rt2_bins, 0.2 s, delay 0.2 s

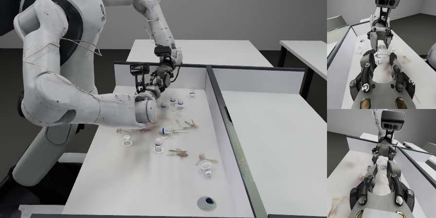R 332 -49 204, 16 99 4, 95 -16 25, 26. L 340 -17 190, -23 -97 -12, -96 25 -13, 38. Camera 383 -1096 653, -2 88 -48, 100 2 0

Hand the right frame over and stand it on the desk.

0 128 128 128 128 128 128 255 129 128 128 128 128 129 142
